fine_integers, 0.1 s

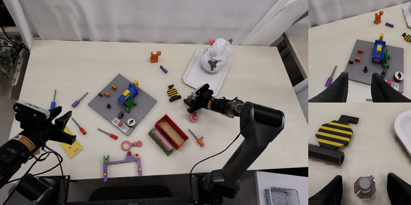R 406 -279 20, 54 47 -70, 65 -76 -1, 51. L 204 206 307, 78 -32 -54, -40 -92 -4, 26. Camera -3 0 859, 41 -11 -91, -2 -99 11
40612,-27853,1975,-25059,-9149,-10396,5129,20421,20578,30727,25612,-5641,14111,2631

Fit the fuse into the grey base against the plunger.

40611,-27852,1973,-25060,-9150,-10396,879,20419,20578,30730,25588,-5647,14122,2672
